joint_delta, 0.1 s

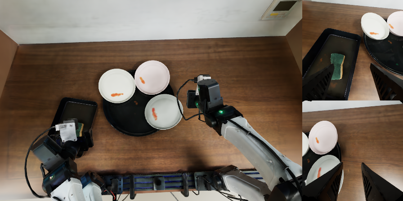R joints 16 77 44 -15 9 15, 354 -166 130, 67 4 -74, -1 -100 -7, 45. L joints 38 36 18 -31 28 24, 212 314 110, 74 1 -67, 6 -100 6, 81. Camera 69 27 791, 37 -1 -93, -4 -100 0

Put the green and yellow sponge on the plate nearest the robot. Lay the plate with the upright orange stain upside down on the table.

R504641680395442576488 L534610575458490607498
